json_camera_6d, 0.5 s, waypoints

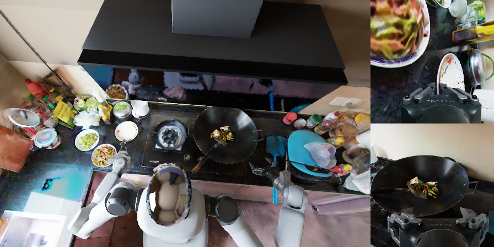R 420 213 1151, -28 -41 87, 95 -27 17, 102. L -459 130 1477, -21 -46 86, 7 -89 -46, 10. Camera 1394, 2 -47 -88
{"right": {"position": [0.420, 0.213, 1.151], "rotation": [-0.160, -0.872, -0.463, 0.948, -0.267, 0.175], "gripper": 0.102}, "left": {"position": [-0.459, 0.130, 1.477], "rotation": [-0.976, 0.037, -0.217, 0.069, -0.885, -0.460], "gripper": 0.010}}

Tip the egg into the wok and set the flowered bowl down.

{"right": {"position": [0.420, 0.213, 1.151], "rotation": [-0.160, -0.872, -0.463, 0.948, -0.267, 0.175], "gripper": 0.102}, "left": {"position": [-0.447, 0.144, 1.409], "rotation": [-0.976, 0.040, -0.215, 0.067, -0.882, -0.467], "gripper": 0.028}}
